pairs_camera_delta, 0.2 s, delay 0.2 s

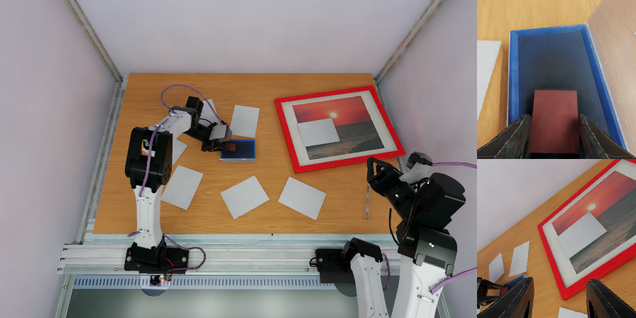R 365 14 668, -10 -63 77, 81 40 43, 37. L -43 -51 962, 77 36 53, -14 90 -41, 31. Camera 891, 1 -41 -91

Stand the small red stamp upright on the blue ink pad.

R: rotation rx=-0.1 ry=+0.0 rz=+0.0 grip=-1 | L: position x=+2 y=-21 z=-46 rotation rx=-8.2 ry=-4.8 rz=-5.2 grip=-7
